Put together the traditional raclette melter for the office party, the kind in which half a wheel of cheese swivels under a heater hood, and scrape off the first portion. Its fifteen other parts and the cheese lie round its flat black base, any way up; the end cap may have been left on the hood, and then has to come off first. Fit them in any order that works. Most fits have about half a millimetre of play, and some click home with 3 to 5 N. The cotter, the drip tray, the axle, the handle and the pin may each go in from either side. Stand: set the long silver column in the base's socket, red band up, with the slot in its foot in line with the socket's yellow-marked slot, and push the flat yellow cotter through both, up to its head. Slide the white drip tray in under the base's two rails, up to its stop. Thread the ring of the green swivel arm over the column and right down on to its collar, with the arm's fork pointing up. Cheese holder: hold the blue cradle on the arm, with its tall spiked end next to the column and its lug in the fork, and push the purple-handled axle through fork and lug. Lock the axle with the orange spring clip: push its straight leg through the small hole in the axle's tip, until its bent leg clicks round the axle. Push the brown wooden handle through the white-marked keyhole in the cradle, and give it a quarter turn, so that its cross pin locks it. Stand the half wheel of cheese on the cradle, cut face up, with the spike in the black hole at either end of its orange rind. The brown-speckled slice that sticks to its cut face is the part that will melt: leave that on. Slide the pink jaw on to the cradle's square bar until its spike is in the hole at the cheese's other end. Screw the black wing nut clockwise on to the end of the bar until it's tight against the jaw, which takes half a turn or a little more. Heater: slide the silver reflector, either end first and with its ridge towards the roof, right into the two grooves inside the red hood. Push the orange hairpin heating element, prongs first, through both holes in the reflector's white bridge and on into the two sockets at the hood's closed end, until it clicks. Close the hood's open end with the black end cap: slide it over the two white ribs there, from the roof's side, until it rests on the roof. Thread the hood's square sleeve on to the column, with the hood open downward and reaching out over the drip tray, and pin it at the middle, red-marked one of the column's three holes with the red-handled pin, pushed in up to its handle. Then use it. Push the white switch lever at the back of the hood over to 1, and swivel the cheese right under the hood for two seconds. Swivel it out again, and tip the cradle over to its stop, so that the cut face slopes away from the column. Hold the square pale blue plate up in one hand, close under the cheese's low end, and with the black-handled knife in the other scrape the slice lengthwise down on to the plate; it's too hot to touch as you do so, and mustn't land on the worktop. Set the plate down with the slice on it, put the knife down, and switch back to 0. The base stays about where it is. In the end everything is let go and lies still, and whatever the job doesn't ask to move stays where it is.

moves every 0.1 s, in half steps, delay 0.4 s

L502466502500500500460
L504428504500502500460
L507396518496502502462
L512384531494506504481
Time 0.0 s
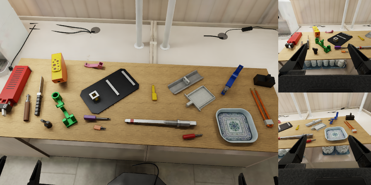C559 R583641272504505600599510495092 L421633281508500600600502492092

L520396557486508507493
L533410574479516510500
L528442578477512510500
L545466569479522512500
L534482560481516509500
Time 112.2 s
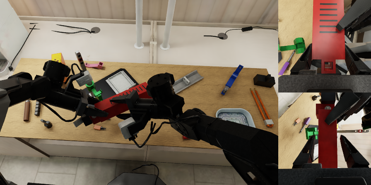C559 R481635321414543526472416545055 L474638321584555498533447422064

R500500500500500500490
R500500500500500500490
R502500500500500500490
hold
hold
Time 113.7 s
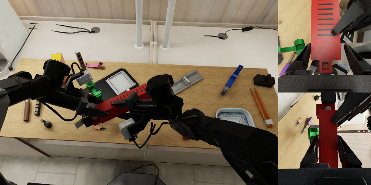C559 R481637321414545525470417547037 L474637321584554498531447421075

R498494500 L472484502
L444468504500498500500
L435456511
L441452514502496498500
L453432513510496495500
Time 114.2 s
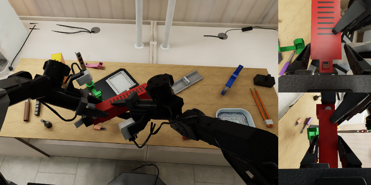C559 R481636321414544526471416546037 L473637320583555496531448421075

L457416515512494493500
L470394506516492493500
L482382499516488493500
L499380480512488495500
L510384465508490497500
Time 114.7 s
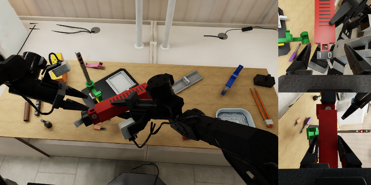C559 R481636321414544526471416546037 L460623322585553499531449420075

L520394448500488500500
L528400438494484500500
L531422432488480503500
L531440434482476503500
L530466446480478503500
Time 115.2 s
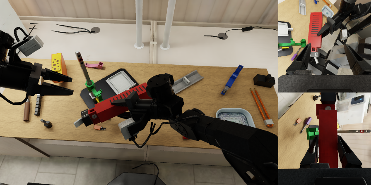C559 R481636321414544526471416546037 L459598318586550511538451421075

L525482458480478503500
L522496468476476504500
L520502475476474502500
L519508483478474502500
L517512487480474501500
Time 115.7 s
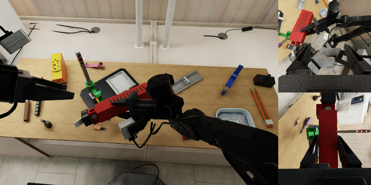C559 R481636321414544526471416546037 L466583303580556520557439445075

L518516493480472501500
L516520495480470499500
L516522497482470499500
L514524499482470499500
L516526503484470497500
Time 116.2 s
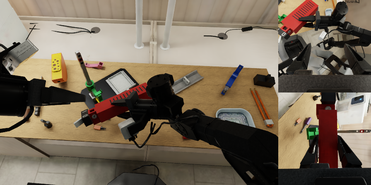C559 R481636321414544526471416546037 L470586300572563528569431478075

L516530505486470497500
L516532505486468495500
L515534507488468495500
L515536507490468495500
L515538507489466493500
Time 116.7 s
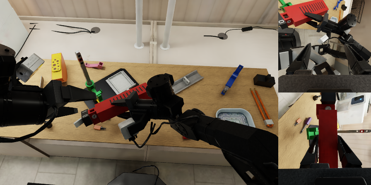C559 R481636321414544526471416546037 L472592301564568537570429508075

L515540507491466491500
L513540507493468490500
L510542505493468490500
L510544505495466488500
L510546503497468486500
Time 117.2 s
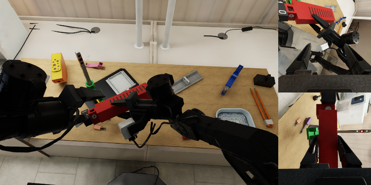C559 R481636321414544526471416546037 L475600304553569550558428538075

L508546503499468486500
L506546502501468486500
L506550500501468486500
L502550498503470484500
L500548498505470484500
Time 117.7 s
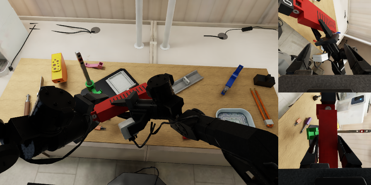C559 R481636321414544526471416546037 L477612307541565564531424557075

L494548498507470481500
L494550496507472481500
L490548497509476481500
L492540497509480483500
L490532497505484488500
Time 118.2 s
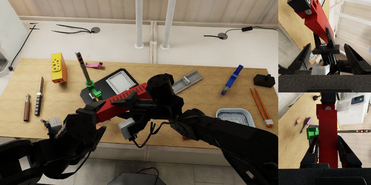C559 R481636321414544526471416546037 L477622308529555578499418558075

L494524500503490492500
L494518506504494494500
L497516508504494494500
L495516508504492494500
L495516508502492496500
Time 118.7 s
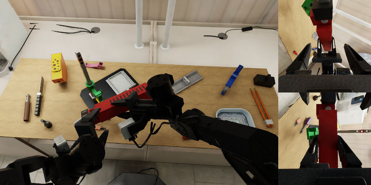C559 R481636321414544526471416546037 L474630308521546586478416550075

L492516507502494496500
L494510506502494496500
L496506502
hold
hold
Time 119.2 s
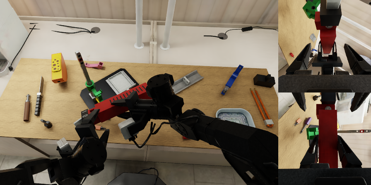C559 R481636321414544526471416546037 L474633310519543588472416547075

hold
L503506518502500498481
L506510530502500500481
L504514530500500502490
L501508518
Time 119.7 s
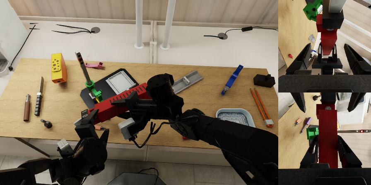C559 R481636321414544526471416546037 L473634310518543589471416546075

L501508514
L503508514
L503510516
L501508514
L501508514
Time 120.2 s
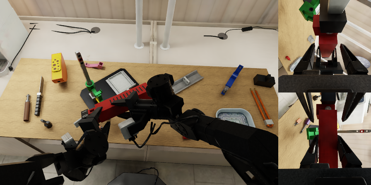C559 R481636321414544526471416546037 L474635316518541589470416545056

L501508514
L501508512
L500504506
hold
hold
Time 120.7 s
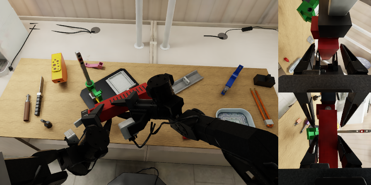C559 R481636321414544526471416546037 L475637319518541589470416545056

hold
L500500500500500500471
L500500500500500500471
L500500500500500500485
L500500500500500500491
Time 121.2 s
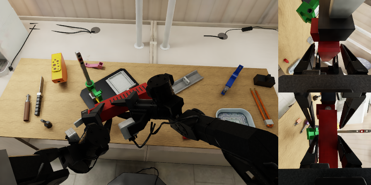C559 R481636321414544526471416546037 L475637320518542589471416545056

L500500500500500500490
L500500500500500500490
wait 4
R500500500500500500514
R500500500500500500512
R502500500500500500507
hold
